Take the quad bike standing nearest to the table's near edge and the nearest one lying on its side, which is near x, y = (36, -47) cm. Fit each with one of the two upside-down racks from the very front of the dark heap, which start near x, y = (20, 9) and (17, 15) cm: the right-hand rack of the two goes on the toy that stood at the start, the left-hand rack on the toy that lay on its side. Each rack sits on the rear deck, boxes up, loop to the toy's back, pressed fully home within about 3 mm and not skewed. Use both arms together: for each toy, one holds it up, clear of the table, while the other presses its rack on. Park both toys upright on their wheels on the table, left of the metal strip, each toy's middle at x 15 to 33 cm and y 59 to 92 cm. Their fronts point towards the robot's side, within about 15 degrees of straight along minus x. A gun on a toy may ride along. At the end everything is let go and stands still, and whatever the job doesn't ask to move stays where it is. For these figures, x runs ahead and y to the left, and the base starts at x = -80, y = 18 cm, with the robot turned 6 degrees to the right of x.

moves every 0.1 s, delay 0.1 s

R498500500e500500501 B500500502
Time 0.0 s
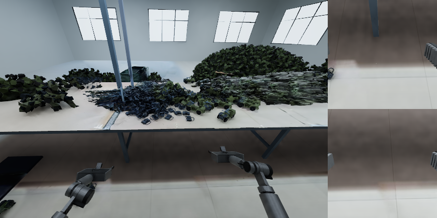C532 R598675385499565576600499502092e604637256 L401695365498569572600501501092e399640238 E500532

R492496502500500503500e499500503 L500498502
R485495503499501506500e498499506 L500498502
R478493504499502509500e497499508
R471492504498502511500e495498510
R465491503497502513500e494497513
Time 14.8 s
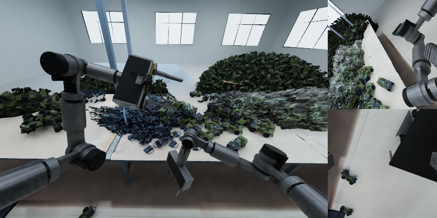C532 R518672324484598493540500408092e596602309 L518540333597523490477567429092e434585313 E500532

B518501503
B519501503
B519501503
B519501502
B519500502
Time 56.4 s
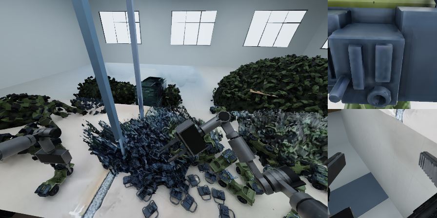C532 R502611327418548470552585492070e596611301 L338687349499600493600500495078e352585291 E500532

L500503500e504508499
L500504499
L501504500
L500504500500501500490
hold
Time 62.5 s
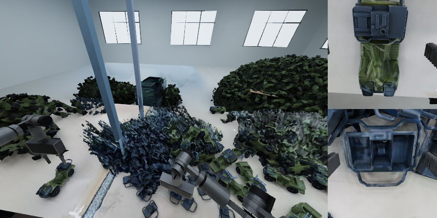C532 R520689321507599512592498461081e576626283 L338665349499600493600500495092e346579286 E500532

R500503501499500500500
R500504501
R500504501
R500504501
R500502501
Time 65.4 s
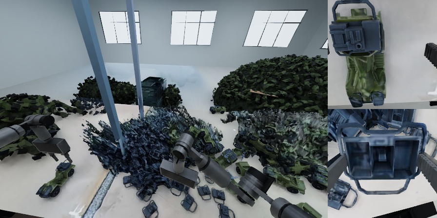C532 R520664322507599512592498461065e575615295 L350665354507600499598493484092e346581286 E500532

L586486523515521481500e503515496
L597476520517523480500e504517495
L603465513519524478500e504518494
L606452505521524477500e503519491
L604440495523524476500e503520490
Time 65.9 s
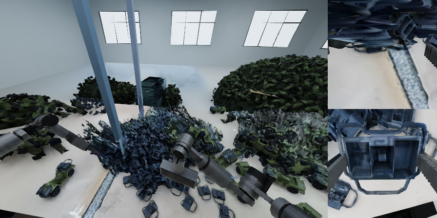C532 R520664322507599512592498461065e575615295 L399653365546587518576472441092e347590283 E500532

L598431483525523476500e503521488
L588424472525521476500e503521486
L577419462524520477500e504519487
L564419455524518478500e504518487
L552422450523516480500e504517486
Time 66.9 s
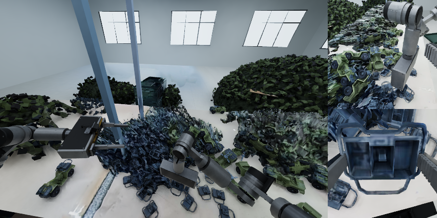C532 R520664322507599512592498461065e575615295 L464579327598513513512513402092e351607271 E500532

L505483482505503495500e501503496
L502494494e500501499
hold
hold
hold
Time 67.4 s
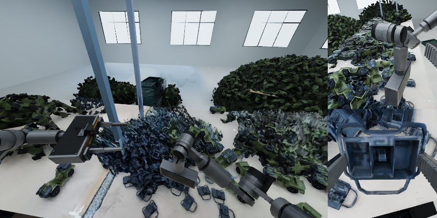C532 R520664322507599512592498461065e575616294 L466573321599506510509519402092e352609269 E500532

hold
R493498497499501503490e500501499
R475494489495503512490e499503496
R452484479489506523490e497506492
R433469473484509533490e494508488
R423448472479513540490e493510485
R424425478475516544490e492510484
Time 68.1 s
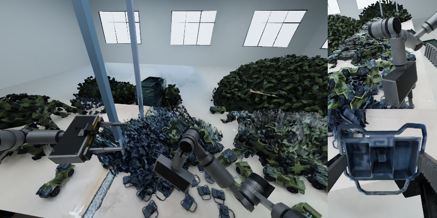C532 R498654313469595494582524448065e573618291 L466573321599506510509519402092e352609269 E500532

R435403490472518547490e492510483
R454388505471518547490e493509483
R478385519471518545490e494508484
R501392529472516541490e495508485
R518409534476513535490e496506488
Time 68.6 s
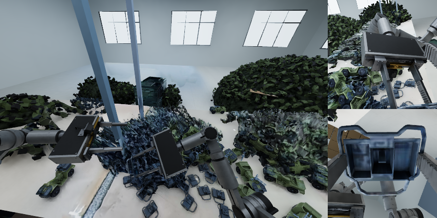C532 R473601314407531482529535411065e570623283 L466573321599506510509519402092e351609269 E500532

R523433530482510526490e497504491
R517462519489506515490e498502494
R508486508496502506490e499501498
R502497501
hold
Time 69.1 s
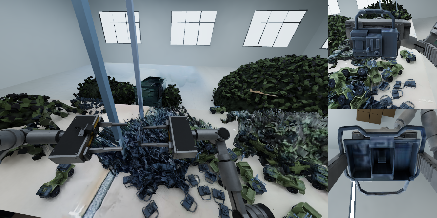C532 R481577324401496491508519402065e569625279 L466573321599506510509519402092e352609269 E500532

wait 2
L507502503499500500500e505502504
L525507509498501498500e518510514
L540510510498502497500e529515521
L535507505499502498500e526512518
L516501501e512505508
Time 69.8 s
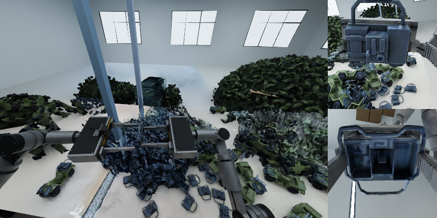C532 R481577324401496491508519402065e569625279 L477576323600503508507517402092e358613274 E500532

L503499501
hold
hold
hold
hold
L501500500500500500460
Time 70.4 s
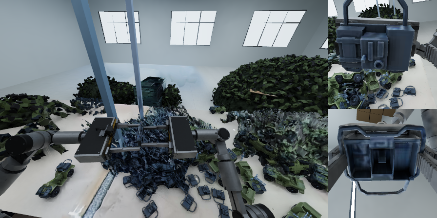C532 R481577324401496491508519402065e569625279 L480577323600503507507517402092e361614276 E500532

L501500500500500500460
L500499500500500500460
L500499500500500500460
L500500500500500500460
L500500500500500500460
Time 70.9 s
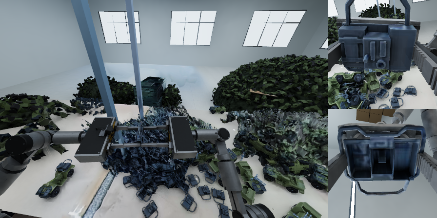C532 R481577324401496491508519402065e569625279 L480577324600503508507517402064e361614276 E500532

L500499499500500500460
hold
hold
R500500500500500500528
R500500500500500500528
R500499501500500500524
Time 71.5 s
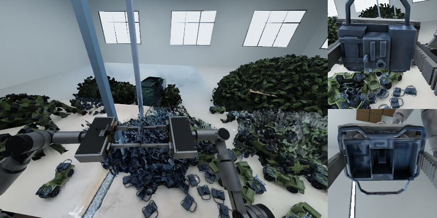C532 R481577324401496491508519402075e569625279 L480577324600503508507517402064e361614276 E500532

R500500500500500500510
hold
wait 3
R503501501502501499500e501500500
R511505503507503498500e503502498
R522511505515506495500e505505494
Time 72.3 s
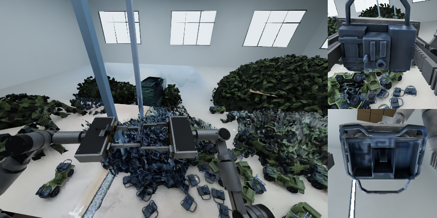C532 R482577324400496492507522403092e569625278 L480577324600503508507517402064e361614276 E500532

R534519508521509492500e508507491
R545526511524512488500e511509488
R555534513526514484500e513511486
R564541514527516479500e514511483
R573546514525517475500e515511482
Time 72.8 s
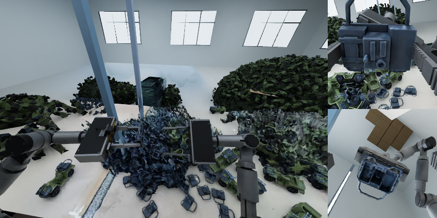C532 R504590330402517515498561420092e574630273 L480577324600503508507517402064e361614276 E500532

R580549510522517472500e516511481
R585549504517516470500e517510481
R584546497512515470500e516509482
R580541490508514471500e514508481
R572534485505512474500e513506483
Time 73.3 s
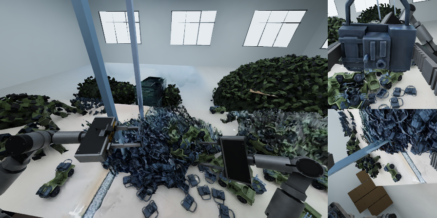C532 R547615332431551551519581444092e582635264 L480577324600503508507517402064e361614276 E500532

R560526483502510479500e511505485
R545519484500508485500e508503489
R526511489500504491500e504502493
R510504496500502496500e502500497
hold
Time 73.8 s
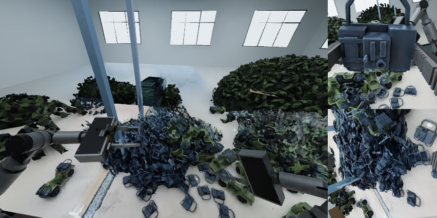C532 R571625325456566560535575443092e587637258 L480577324600503508507517402064e361614276 E500532

hold
hold
hold
R506503502499501499500e502500500
R524512506498504495500e507500498
R548524509496507490500e514501495
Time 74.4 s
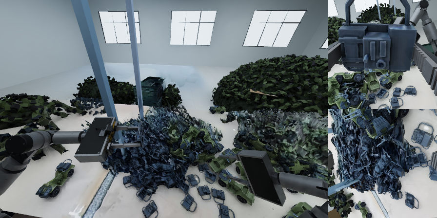C532 R573627326458568561535573442092e588637258 L480577324600503508507517402064e361614276 E500532

R571534508493510486500e520502492
R591541502491512482500e524502490
R605545491488513478500e526501487
R614544477485512476500e529500486
R615538463482510476500e530499487
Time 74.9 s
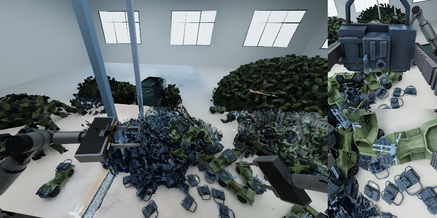C532 R618647326494585553543550425092e599638253 L480577324600503508507517402064e361614276 E500532

R609530453481509478500e528497487
R596521448481507481500e525497488
R579514449482505484500e522496489
R558507458486504489500e516497492
R534502474492502494500e510497496
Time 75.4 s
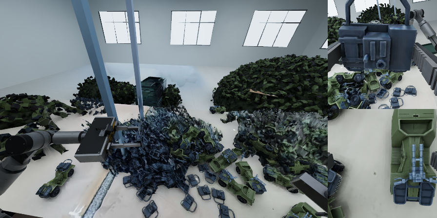C532 R667660302531593522544506410092e612637248 L480577324600503508507517402064e361614276 E500532

R513500490497501497500e504499498
R502500498
hold
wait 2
R501513497499500501500e498501491
R500538492499501502500e490504472
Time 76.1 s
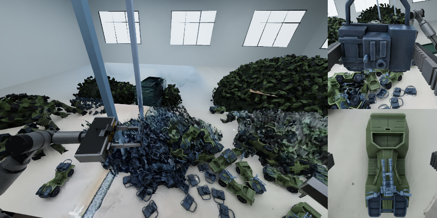C532 R673661297535592516543500410092e613637245 L480577324600503508507517402064e361614276 E500532

R497544488499501503500e487504467
R497524492e493502482
R499505498
hold
hold
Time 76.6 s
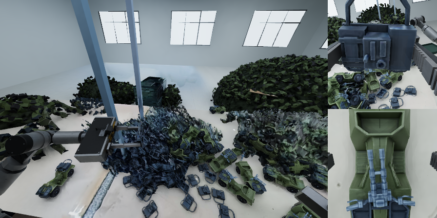C532 R673674294533593515542500409092e610638236 L480577324600503508507517402064e361614276 E500532

hold
R500505501500500499470
R500510502500500499470
R499510501500499500480
R500509500501500500493
R500509500
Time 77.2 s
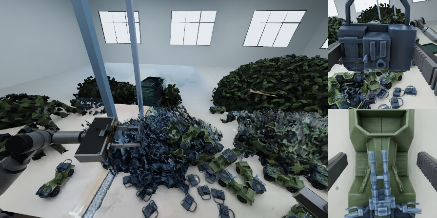C532 R673677295534593515542500409065e608638235 L480577324600503508507517402064e361614276 E500532

R500509500
R500507500
R499506500
R499506500
R500506500
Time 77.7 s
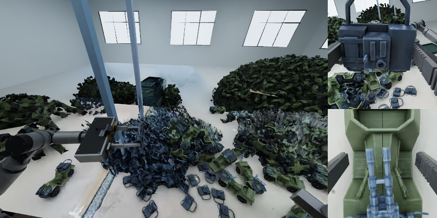C532 R673681295534593516542500409063e606639234 L480577324600503508507517402064e361614276 E500532

R500505500
R500505500
R500504500
R500502500
R500503500
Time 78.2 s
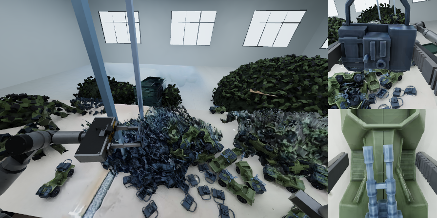C532 R673684295534593516542501409063e605639233 L480577324600503508507517402064e361614276 E500532

R500504500
R500504499
R500504500
R500504500
R500504500
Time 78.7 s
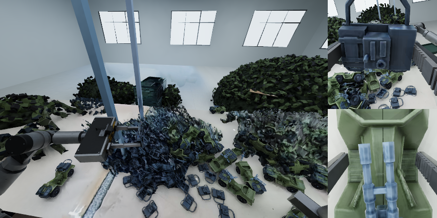C532 R673686295534593516542500409063e604639233 L480577324600503508507517402064e361614276 E500532

R500505500
R500503500
hold
hold
hold
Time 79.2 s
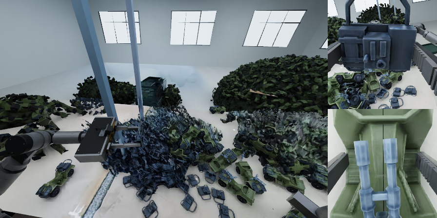C532 R673688295534593516542501409063e604639232 L480577324600503508507517402064e361614276 E500532

hold
R500500499500500500460
R500500500500500500460
R500499500500500500460
R500499500500500500460
R500500500500500500470
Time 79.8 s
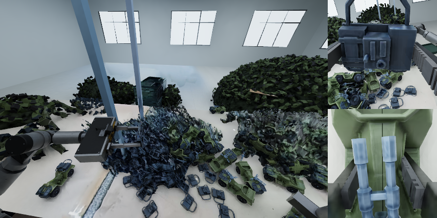C532 R673688295534593516542500409031e604639232 L480577324600503508507517402064e361614276 E500532

R500500500500500500470
R500499500500500500470
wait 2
R500493502499499499490e500500503
R501473505499499496490e501500513
R501449508500501494490e501500524
R499432506501503492490e502499534
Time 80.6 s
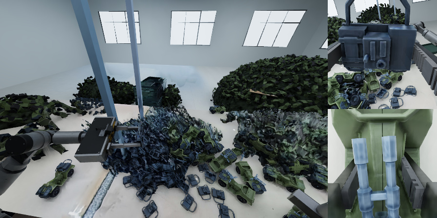C532 R673680296537592515542498409031e604639236 L480577324600503508507517402064e361614276 E500532

R495423501503505491490e502497539
R487424494505508493490e502494542
R480432489507510496490e503492542
R477446487509510498490e503491537
R478462490509509500490e502492528
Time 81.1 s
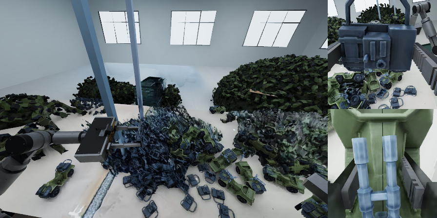C532 R667644293549586516530501405031e605637255 L480577324600503508507517402064e361614276 E500532

R485479494506506501490e502494518
R494492498e500497507
R499498500
hold
hold
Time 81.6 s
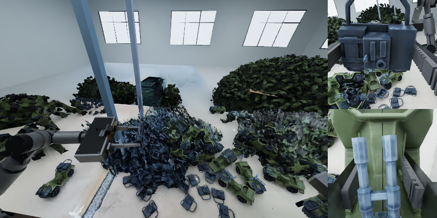C532 R661636291549585518523508403031e605635262 L480577324600503508507517402064e361614276 E500532

hold
R499499503500498500490e500500500
R494500513500496500490e497499502
R486501526501492501490e493499505
R476501538502488501490e490499507
R467500549502484501490e487498509
R456500558503481502490e485497512
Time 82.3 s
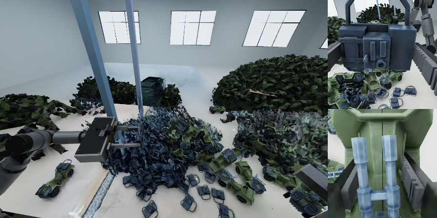C532 R654637304546585527537509407031e602635265 L480577324600503508507517402064e361614276 E500532

R444498564503478502490e483496514
R432496566503475502490e481495515
R420494565504474502490e479494516
R408492561504473502490e478493515
R397491554504471502490e477492516
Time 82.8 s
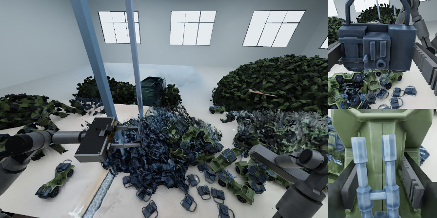C532 R619635337526584547571516432031e592632272 L480577324600503508507517402064e361614276 E500532

R389490545503470501490e477491516
R384491532502470500490e477490516
R382492519502471499490e478489515
R384495506502472498490e478489514
R390500494501473497490e479488513
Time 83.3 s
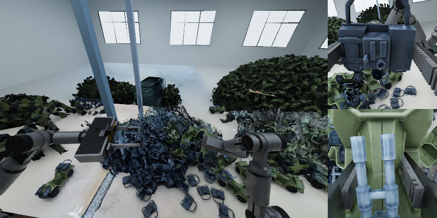C532 R559632354497582557596519479031e581627280 L480577324600503508507517402064e361614276 E500532

R399504484500475496490e480487513
R409508477499477494490e481486513
R421513472499479493490e482486512
R434516470499482493490e485488510
R447519470499484492490e486488509
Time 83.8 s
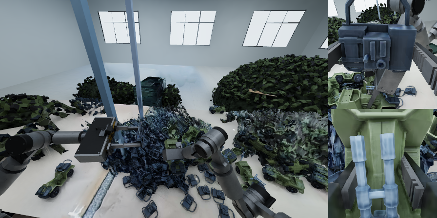C532 R511636344481584551597509520031e571621286 L480577324600503508507517402064e361614276 E500532

R458519473500487492490e488489508
R468519476500490493490e489490507
R477518480500492493490e491491506
R485515485500494494490e493492504
R490510490500496496490e495494503
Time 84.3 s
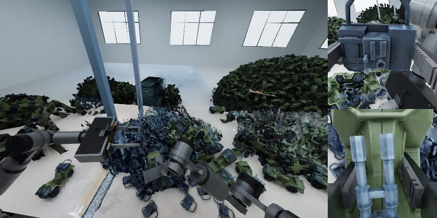C532 R493647331483587547592497540031e565616290 L480577324600503508507517402064e361614276 E500532

R495505495500498498490e497496502
R498502498e499498501
hold
hold
hold
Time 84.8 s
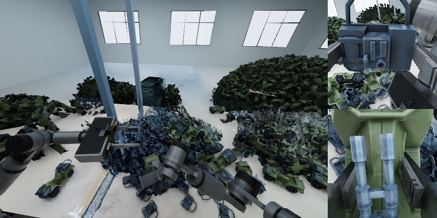C532 R491649329484587546591494542031e564615291 L480577324600503508507517402064e362614276 E500532

hold
L500501501e502501500
L501503504498500501490e503501502
L502507508495499502490e505501505
L504511512493499503490e508501506
L505515515491499504490e511502509
L506517518489498505490e514502511
L506520520486497507490e516501513
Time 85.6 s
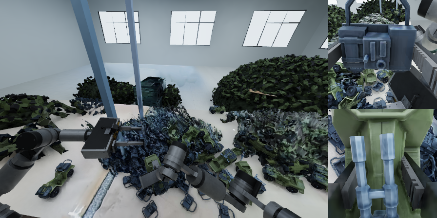C532 R491649329484587546591494542031e564615291 L481582330599509509509504400064e366615279 E500532

L507523522485497508490e518500515
L508526524483496508490e521500516
L509528524481495509490e523500516
L509530524480494510490e525498517
L509531523480493511490e526496518
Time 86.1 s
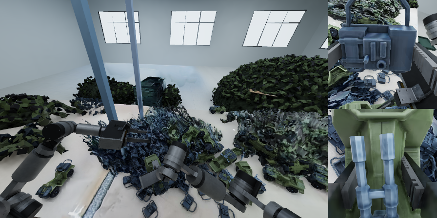C532 R491649329484587546591494542031e564615291 L485597342596528511518474405064e376615287 E500532

L509532522478491512490e528494519
L509532521478490513490e530492519
L508532519478489514490e531490519
L506531516477488515490e532488519
L504530514478487516490e532487518
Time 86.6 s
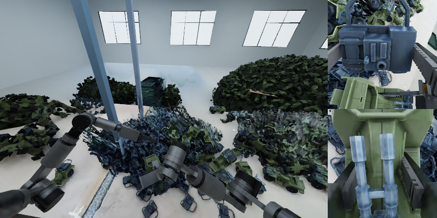C532 R491649329484587546591494542030e564615291 L489615353584554510544445430064e391612297 E500532

L502527512479485516490e532486516
L500524509480484517490e532485514
L498521507482483517490e532483513
L496517505484482517490e531482511
L493513504486482518490e530481510
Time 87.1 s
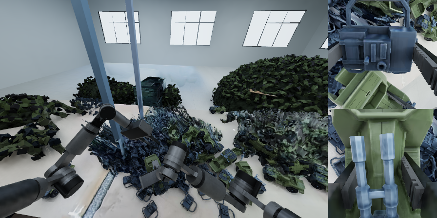C532 R491649329484587546591494542030e564615291 L488629358560580506577444471064e408604305 E500532

L492509502488482518490e529480509
L491505501490481517490e527481507
L490502500492481516490e526482505
L489499499494482515490e524483503
L489496498496484514490e522483502
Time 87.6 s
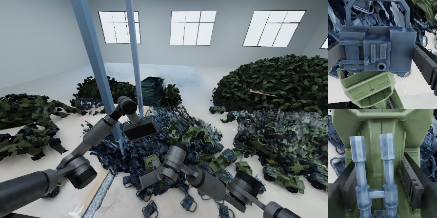C532 R491649329484587546591494542030e564615291 L483634358530595504594469512064e422595309 E500532

L489494498497485513490e520484502
L490493498498486512490e517485501
L492493498499489510490e514487501
L493494498499491508490e511490500
L495495499500493505490e508493500
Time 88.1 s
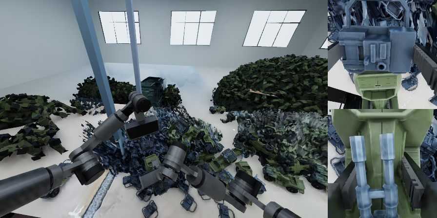C532 R491649329484587546591494542030e564615291 L478631357508600504592491537064e431588309 E500532

L498496499500496503490e504497500
L499498500e502498500
hold
hold
hold
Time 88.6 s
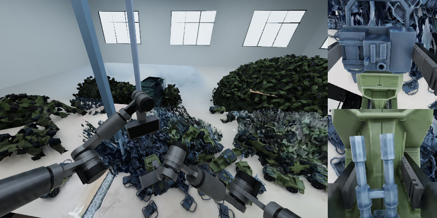C532 R491649329484587546591494542030e564615291 L477630357504600504590495542064e433587309 E500532

hold
L502501496501500500490e499505498
L509505485503500500490e500514495
L516509471504500500490e502523490
L520511462504501500490e503526487
L519510461503501499490e503524487
L512507472e502516491
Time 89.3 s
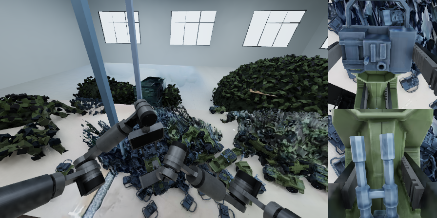C532 R491649329484587546591494542030e564615291 L483633345504599511590492542064e434595306 E500532

L504503488e501507496
L501500497
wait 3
L499501501
L499502502500500498490
L498502502
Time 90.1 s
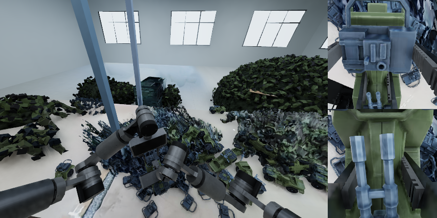C532 R491649329484587546591494542030e564615291 L486634340505599511591491541064e434598304 E500532

L498503502500500498490
L499503501
L499503501
L500503500
L501504499
